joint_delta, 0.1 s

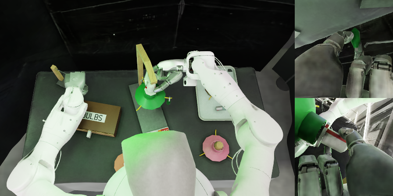R joints 81 -29 13 61 -63 48 30, 459 5 326, -71 63 -31, -70 -68 20, 32, tips -49 -74 198, -47 -116 198, -26 -78 97, -6 -80 91, 13 -86 81. L joints 45 -47 41 77 -127 7 -24, 601 324 116, 39 7 -92, 86 31 40, 13, tips -41 86 191, -43 108 193, -25 79 97, -4 81 92, 15 86 82. Camera 48 38 1169, 40 -2 -92, -3 -100 0

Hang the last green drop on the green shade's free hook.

R485469512553541464436486t500500500i500500500m500500500l500500500 L500500500500500500500491t500500500i500500500m500500500l500500500
